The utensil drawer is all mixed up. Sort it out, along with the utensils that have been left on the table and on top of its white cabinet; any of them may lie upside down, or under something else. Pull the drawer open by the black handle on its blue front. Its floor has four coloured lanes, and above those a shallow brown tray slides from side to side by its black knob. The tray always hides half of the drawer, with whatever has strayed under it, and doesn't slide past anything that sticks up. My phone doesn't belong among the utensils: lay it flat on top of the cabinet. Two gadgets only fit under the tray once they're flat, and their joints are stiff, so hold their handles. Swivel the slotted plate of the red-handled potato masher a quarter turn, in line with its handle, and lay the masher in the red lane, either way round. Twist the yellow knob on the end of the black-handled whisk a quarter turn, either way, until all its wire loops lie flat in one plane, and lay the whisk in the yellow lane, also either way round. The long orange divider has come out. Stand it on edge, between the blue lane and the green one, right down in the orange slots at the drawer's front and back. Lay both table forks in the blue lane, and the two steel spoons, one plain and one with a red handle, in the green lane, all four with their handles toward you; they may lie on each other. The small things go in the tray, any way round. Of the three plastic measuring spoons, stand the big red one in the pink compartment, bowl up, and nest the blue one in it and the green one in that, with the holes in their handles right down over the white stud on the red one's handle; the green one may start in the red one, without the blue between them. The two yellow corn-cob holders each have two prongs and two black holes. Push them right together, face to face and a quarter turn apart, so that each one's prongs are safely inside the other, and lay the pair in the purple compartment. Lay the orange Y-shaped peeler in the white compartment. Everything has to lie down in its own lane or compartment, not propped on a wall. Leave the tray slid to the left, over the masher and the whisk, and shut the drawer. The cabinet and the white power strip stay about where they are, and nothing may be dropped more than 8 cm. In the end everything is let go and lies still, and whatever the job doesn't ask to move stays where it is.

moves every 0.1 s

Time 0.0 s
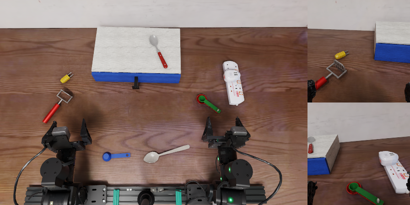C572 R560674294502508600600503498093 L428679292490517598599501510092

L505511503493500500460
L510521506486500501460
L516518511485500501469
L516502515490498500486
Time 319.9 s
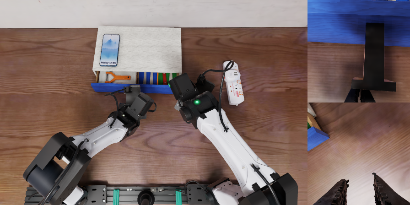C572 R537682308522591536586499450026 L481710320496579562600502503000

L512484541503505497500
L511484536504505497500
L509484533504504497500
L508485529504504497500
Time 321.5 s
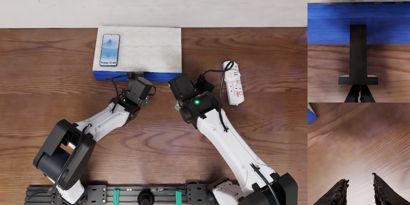C572 R537683308522591536586499450026 L484709333502578562600501496000

L502489497502500498540
L503485487503501498540
L505476476504502497540
L504471462503502497540
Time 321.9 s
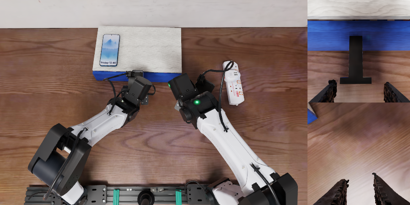C572 R537683308522591536586499450026 L484704334504575565600498496048

L503471449501501498540
L501474442499500499524
L492480443497497501509
L485486446495495503500
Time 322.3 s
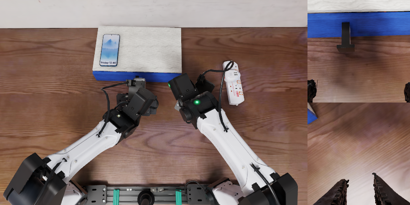C572 R537683308522591536586499450026 L487690318508574567600496492092

L482497457495494504500
L483504467495494504500
L485510477496495504500
L488512482497496503500
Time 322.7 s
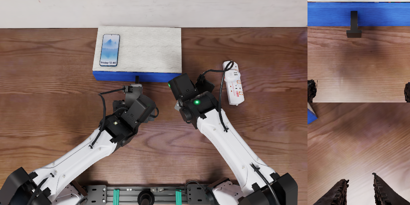C572 R537683308522591536586499450026 L485687312504575566600498496092

L490512484497497503500
L491512484497498503500
L491512485497499503500
L491512485497499503500
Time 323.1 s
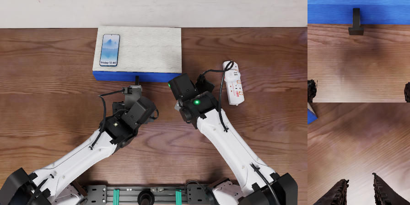C572 R537683308522591536586499450026 L484688310503576565600499497092

L493509488498499502500
L496505493
L498502497
L498501499
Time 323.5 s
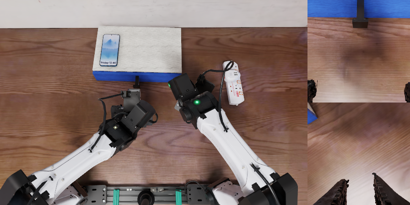C572 R537683308522591536586499450026 L483689308502577564600500498092

hold
hold
hold
hold
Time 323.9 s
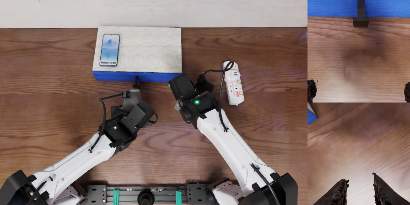C572 R537683308522591536586499450026 L482690308502577564600500498092

hold
hold
hold
hold
